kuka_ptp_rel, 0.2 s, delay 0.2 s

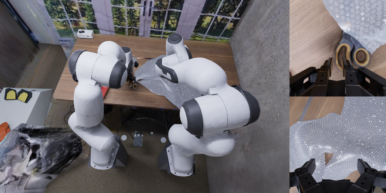R joints -8 -15 21 -144 -10 140 41, 479 -168 247, 22 -16 -96, -89 -43 -14, 80. L joints -32 18 19 -136 -13 153 -18, 491 153 49, -1 0 -100, -48 -88 0, 20. Camera -197 -14 1095, 47 3 -88, 7 -100 1

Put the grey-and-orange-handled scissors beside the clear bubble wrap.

R: GRIP(80.5)
L: PTP_REL {A1 0.16, A2 0.62, A3 -0.16, A4 0.00, A5 -0.67, A6 0.55, A7 0.20}
